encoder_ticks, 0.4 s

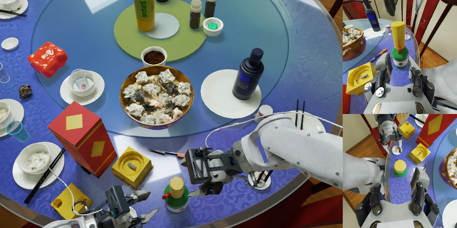R joints -109 74 110 -115 22 -45 -9, 337 -2 236, 1 78 -62, 100 0 1, 69. L joints -40 -30 80 -127 24 -10 42, 319 95 157, 28 -95 -13, -96 -28 -1, 42. Camera 137 77 900, 51 -9 -85, -18 -98 0
808,2886,3302,739,2297,1536,1943,69,1597,1705,2959,600,2325,1933,2528,42

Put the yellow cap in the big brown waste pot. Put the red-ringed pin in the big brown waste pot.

727,2871,3336,738,2268,1602,1946,70,1672,1653,2884,608,2278,1977,2522,41
